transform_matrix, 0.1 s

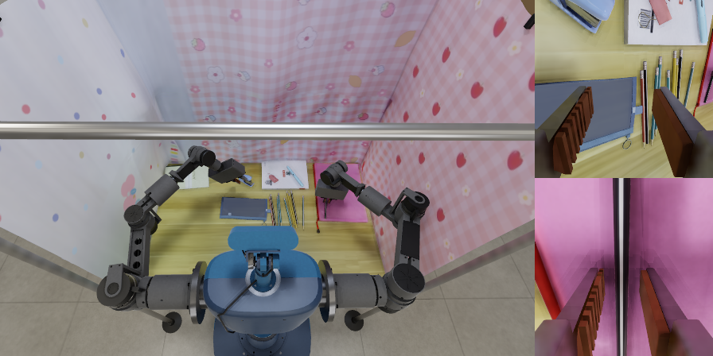R 489 -317 22, 3 0 -100, -17 -99 0, 19. L 531 96 138, 12 -55 -82, 1 -83 56, 33. Camera -172 3 1196, 56 -2 -83, -1 -100 2
right matrix: 0.985 -0.172 0.032 0.489 -0.172 -0.985 -0.003 -0.317 0.032 -0.003 -0.999 0.022; gripper: 0.019
left matrix: 0.993 0.007 0.118 0.531 0.071 -0.829 -0.554 0.096 0.094 0.559 -0.824 0.138; gripper: 0.033

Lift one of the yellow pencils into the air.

right matrix: 0.985 -0.168 0.033 0.488 -0.168 -0.986 -0.003 -0.315 0.033 -0.003 -0.999 0.046
left matrix: 0.993 0.003 0.116 0.529 0.067 -0.829 -0.555 0.094 0.095 0.559 -0.824 0.138; gripper: 0.032
